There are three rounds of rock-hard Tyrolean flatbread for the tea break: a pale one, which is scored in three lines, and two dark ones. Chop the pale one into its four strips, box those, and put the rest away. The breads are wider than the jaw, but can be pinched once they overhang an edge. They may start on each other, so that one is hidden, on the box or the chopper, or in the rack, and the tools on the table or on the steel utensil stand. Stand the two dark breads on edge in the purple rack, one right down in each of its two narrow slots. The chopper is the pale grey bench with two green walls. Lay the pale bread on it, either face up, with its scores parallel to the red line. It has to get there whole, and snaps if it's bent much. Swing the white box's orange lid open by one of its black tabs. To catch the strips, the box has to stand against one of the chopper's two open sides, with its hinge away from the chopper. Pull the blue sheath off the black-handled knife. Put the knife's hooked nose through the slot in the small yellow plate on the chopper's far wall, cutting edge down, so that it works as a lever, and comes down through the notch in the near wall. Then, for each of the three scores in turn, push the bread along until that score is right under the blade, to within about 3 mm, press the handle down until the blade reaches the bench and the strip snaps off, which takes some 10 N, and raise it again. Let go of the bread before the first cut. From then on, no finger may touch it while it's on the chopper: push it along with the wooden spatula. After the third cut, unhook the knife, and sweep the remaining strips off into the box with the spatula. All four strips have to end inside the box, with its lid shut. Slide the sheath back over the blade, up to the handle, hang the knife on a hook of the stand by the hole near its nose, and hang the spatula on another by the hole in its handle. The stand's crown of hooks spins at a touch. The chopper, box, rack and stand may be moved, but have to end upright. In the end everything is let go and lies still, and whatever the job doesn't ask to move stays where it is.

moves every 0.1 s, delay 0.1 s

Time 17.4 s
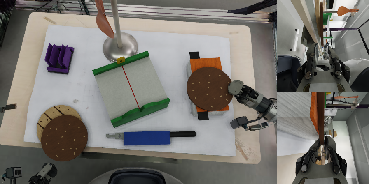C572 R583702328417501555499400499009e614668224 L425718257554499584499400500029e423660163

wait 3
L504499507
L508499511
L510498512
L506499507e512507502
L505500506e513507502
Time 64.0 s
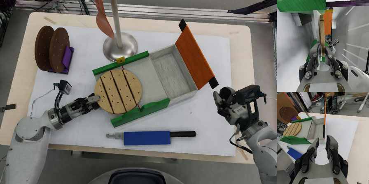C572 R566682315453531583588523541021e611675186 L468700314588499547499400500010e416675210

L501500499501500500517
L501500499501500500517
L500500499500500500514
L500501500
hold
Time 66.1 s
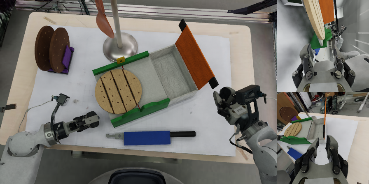C572 R566682315453531583588523541021e611675186 L469700295593506535514403479070e411671198

L516499472511508510500
L512497480507505506500
L511497483507505506500
L514498478511508509500
L515496477513510510500
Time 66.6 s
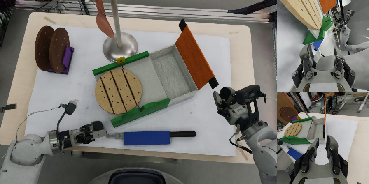C572 R566682315453531583588523541021e611675186 L476700284595515526525411462070e409669192

L514497479513509510500
L514497482513509510500
L513497484512509510500
L512497488512510510500
L511498490513510510500
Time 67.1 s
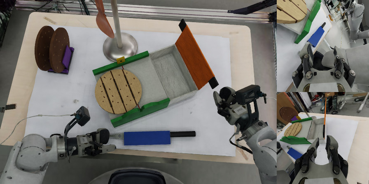C572 R566682315453531583588523541021e611675186 L482700275594530514532428438070e409667189

L511498492513510510500
L511498492512510510500
L512499494512510510500
L513500496513510510500
L515502500513510510500e496502514
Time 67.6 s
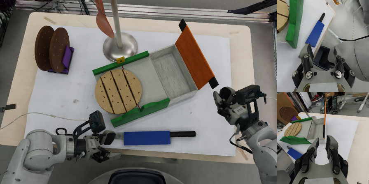C572 R566682315453531583588523541021e611675186 L487701271589546507531451419070e409668191

L516503502512511510500e494501519
L517506503512511511500
L519507505512511511500
L521508508512511510500e502505528
L521509511512511510500e500503532
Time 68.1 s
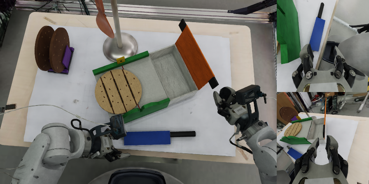C572 R566682315453531583588523541021e611675186 L495705273578562503522477405070e410671200

L519511511510510510500
L518509510508508508500
L515507508507507506500e500499524
L509503504504504503500e491494519
L505504503503503503500
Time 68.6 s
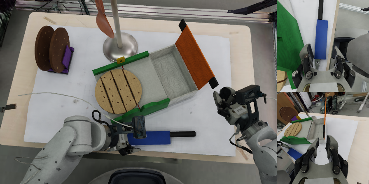C572 R566682315453531583588523541021e611675186 L504709277569572503510495401070e412672213

L506505504504503504500
L507504503503504503500
L506503503503504502500e494494517
L505503504503503503500e491492518
L504504503503503504500
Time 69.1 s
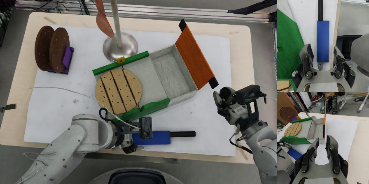C572 R566682315453531583588523541021e611675186 L506711279566575504505501400070e411671219

L505504503503503503500
L504502502
Le497497505
Le496496504
hold
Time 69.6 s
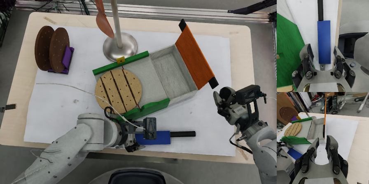C572 R566682315453531583588523541021e611675186 L508713280563577505502504400070e411670223

hold
hold
L500505499
L500510498
L499512497
L500509497e494495504
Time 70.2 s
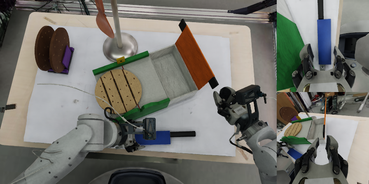C572 R566682315453531583588523541021e611675186 L508715280563577505502505400070e410670223

L500508498e492494507
L498508499
L499506499
L500505500
L500505500
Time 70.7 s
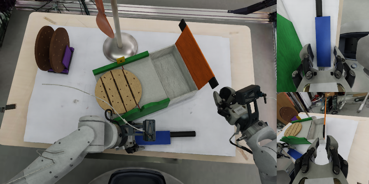C572 R566682315453531583588523541021e611675186 L508718280563577505502504400070e408668225

L500504499500500500460e496496505
L501501498500500500460e496496505
L499501499500501501460
L500500500500501500460
L500500500500500500460
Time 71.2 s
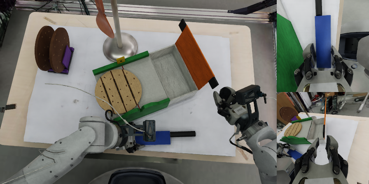C572 R566682315453531583588523541021e611675186 L508719280563577504502504400053e407667226

L499500500500500500460
L500500500
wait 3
R498499494495495499519 L495487493506504498490
R496497488490490497519 L490474488511507496490
R499494493494492497512 L492478489509506496490
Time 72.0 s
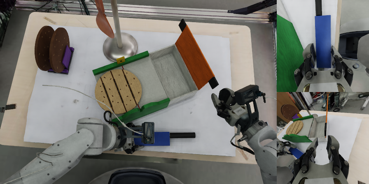C572 R565683313449536578586526544033e613674187 L506716278565576506498510400053e405666224

R499493493494492497500 L493476490510506496490
R497496487489489496500 L491471488512508494490e471473492
R500495493493492496500 L493478491508506496490e477477497
R500495493493492496500 L492480495509506497490
R496498487489488496500 L493472496514508494490
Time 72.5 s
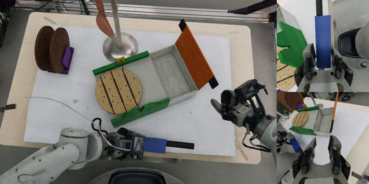C572 R563680307440549563579529554040e620667194 L502705274572569511488527405053e393656220

R497495487488487495500 L491471501515509494490
R497495487488487495500 L492473505514510494490
R497494487488487495500 L493475512515509494490
R497494487488486495500 L493476516515509494490
R497494488488487496500e509479530 L493477517515509494490
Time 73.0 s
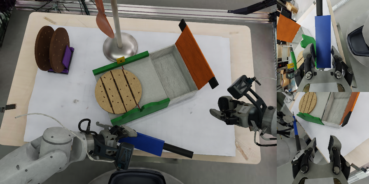C572 R560678298432565533567537564040e626660206 L499691275582556514478553418053e385645219

R496493488488487496500e507479529 L493477519516508494490
R500489490488490493500 L494480520515509494490
R499482494489494493500 L495482521515509494490
R498471499490500493500 L496486523515508494490
R504467502490504489500 L498489522514508494490
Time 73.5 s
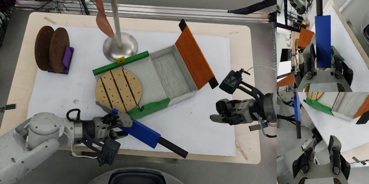C572 R558672292434575505559547565040e629649221 L496681285590542513473576440053e384641222

R504476503495503492500 L499493516508505496490
R501478504494504493500 L500495519509505496490
R495475501490506492500 L501495523513509494490
R484482500489501494500 L501496530515509493490
R474495496488497497500 L501498532515509493490
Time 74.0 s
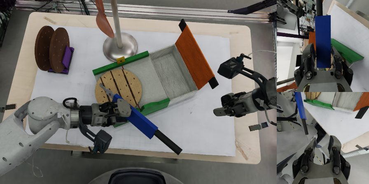C572 R557659292444583496569549553040e631628231 L496678294595531507474589462053e388646228

R470508494488495500500 L501499528512508494490
R469513493489493502500 L501499525510506495490
R470516492489493503500e483495523 L501498522510505495490
R470517491489493503500e482495523 L501499513506503497490
R471516493489494502500 L500499505
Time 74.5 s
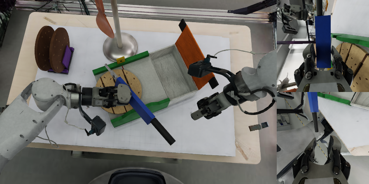C572 R541663288443578473562562549040e624622243 L496678306598521500479596484053e396652238

R472515493490494503500
R482511495494496502500
R486509496495497501500e489493511
R485507496494496502500e487490512
R488508497495497500500
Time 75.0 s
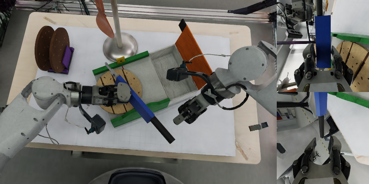C572 R529668285442570458554571545040e616622252 L496678307598521500480597484053e397652238

R490507498496498500500
R491505498497498501500
R492505498497498501500e492492507
R493505498497498501500e492489506
R495505500
